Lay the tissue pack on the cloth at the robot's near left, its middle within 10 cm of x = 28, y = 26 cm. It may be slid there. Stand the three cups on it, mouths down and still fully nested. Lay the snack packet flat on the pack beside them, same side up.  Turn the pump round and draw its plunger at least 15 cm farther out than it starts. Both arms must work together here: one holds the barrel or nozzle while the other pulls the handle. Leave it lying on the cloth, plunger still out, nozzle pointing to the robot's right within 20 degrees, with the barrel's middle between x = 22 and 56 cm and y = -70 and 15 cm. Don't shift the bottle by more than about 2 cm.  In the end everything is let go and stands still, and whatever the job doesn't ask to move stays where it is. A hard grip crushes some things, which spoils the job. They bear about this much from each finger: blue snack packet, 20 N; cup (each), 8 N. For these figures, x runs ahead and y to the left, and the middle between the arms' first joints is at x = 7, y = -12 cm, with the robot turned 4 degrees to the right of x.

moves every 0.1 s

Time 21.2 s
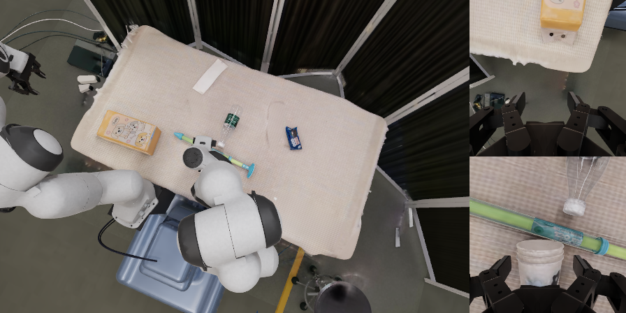C578 R468794307504598519599499486085e496643239 L312731366500600499479499402060e378639270

R497520507
R495513505
R494507503
R494502501
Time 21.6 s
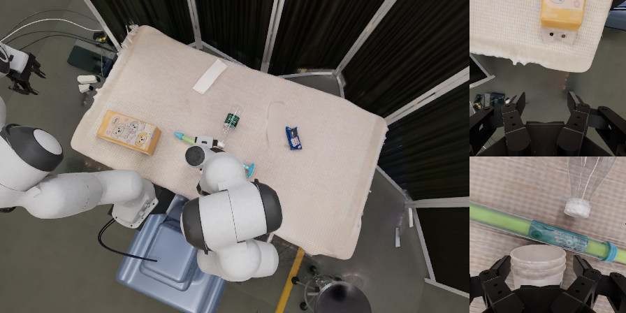C578 R468798309504598518599499485085e497646246 L312731366500600500479500402060e378639270

R495500500
R496499500
R498499500
R499499500501501500481
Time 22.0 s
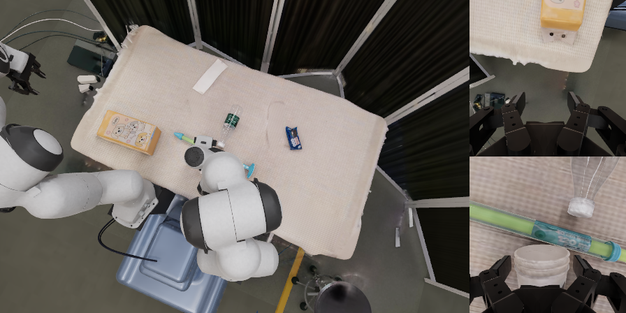C578 R467798309503598519599500484083e497646246 L312731366500600500479500402060e378639270

R500499500500501500481
R500499500500500500485
R500500500500500500495
R500499500
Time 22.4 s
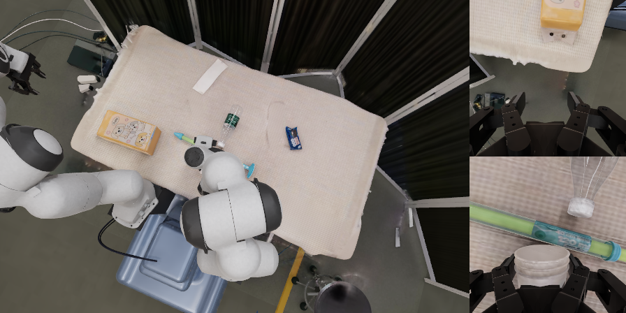C578 R467798309503598519599500484066e497646246 L312731366500600500479500402060e378639270

hold
R500497500
R500494500
R500486499
R500478499
R503469497
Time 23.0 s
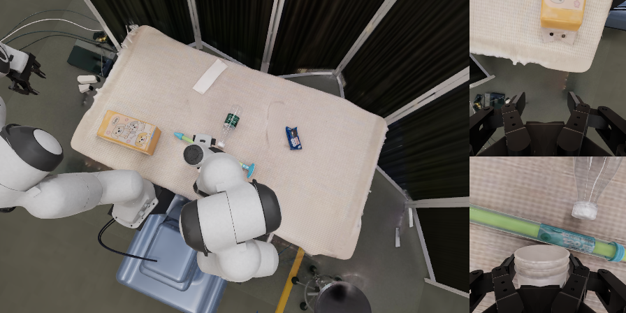C578 R464796310501598519598503482066e496645244 L312731366500600500479500402060e378639270

R508464495
R512467492500498496500
R514472490500498496500
R514482489500498496500
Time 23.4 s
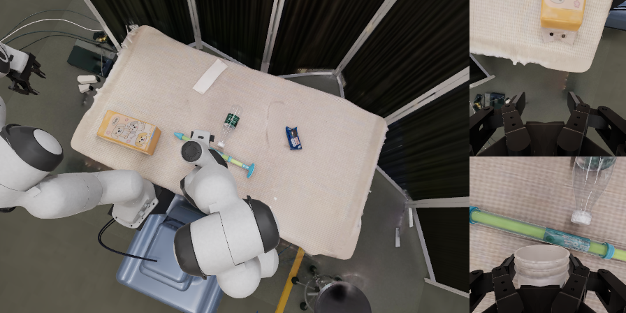C578 R464787311500598520598503482066e495642235 L312731366500600500479500402060e378639270

R513490489499498496500
R511496489499498496500
R510498490498498497500
R509499491499498497500
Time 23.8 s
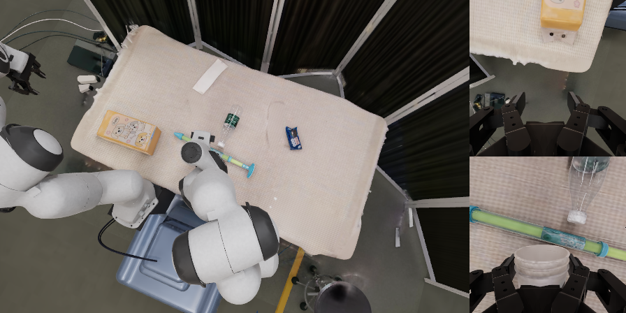C578 R465786310501598520598502483066e494641231 L312731366500600500479500402060e378639270

R509499492499498497500
R508498494
R506498496
R504498499
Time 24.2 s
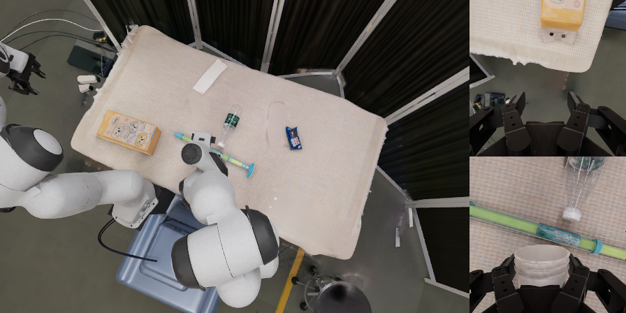C578 R467786309503598519599500484066e494640229 L312731366500600500479500402060e378639270

hold
hold
hold
hold
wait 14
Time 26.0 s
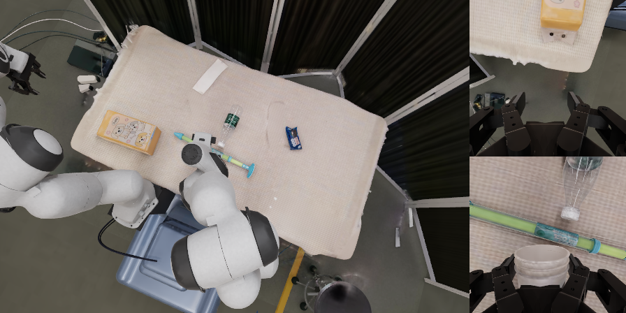C578 R467786308503598519599500484066e494640229 L312731366500600500479500402060e378639270

hold
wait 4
R495496505499503500500
R490492510499505500500
R477483523497511499500
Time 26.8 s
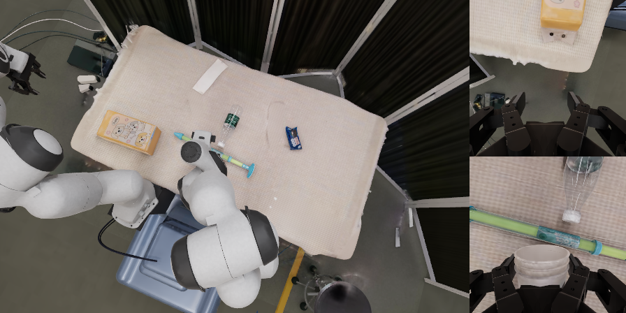C578 R466785311503598519598500481066e494641230 L312731366500600500479500402060e378639270

R466476533496516498500
R455469543495521497500
R448466548494524497500
R446467550494526497500
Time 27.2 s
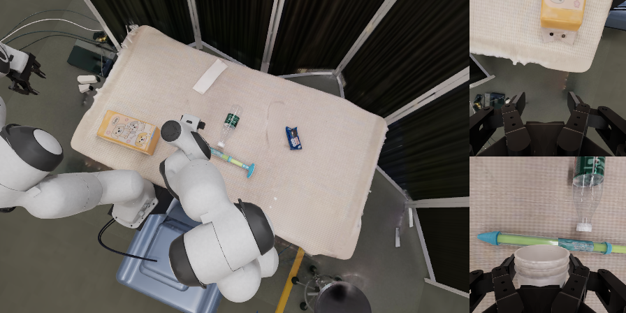C578 R454774323509599514593496463066e492642233 L312731366500600500479500402060e378639270

R447469551493526498500
R447474547493527498500
R447477544492527498500
R443483537492528498500
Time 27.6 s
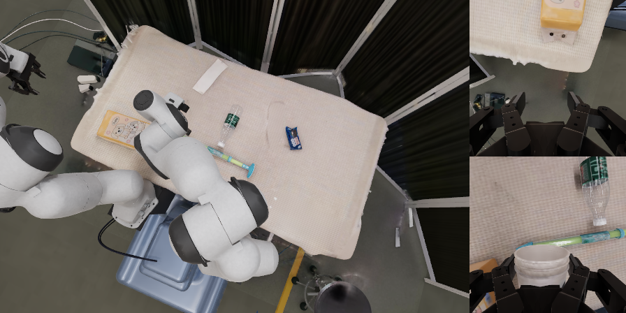C578 R439764335513599505581492442066e490646245 L312731366500600500479500402060e378639270

R440486531492528498500
R437491522493529498500
R435494516493529498500
R433498507493529498500
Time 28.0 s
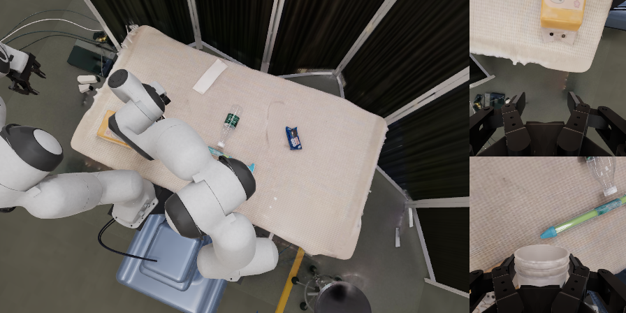C578 R420761340513599494563487424066e484654258 L312731366500600500479500402060e378639270

R432501501493530498500
R430506494493530499500
R429509488493530499500
R429511485493530498500
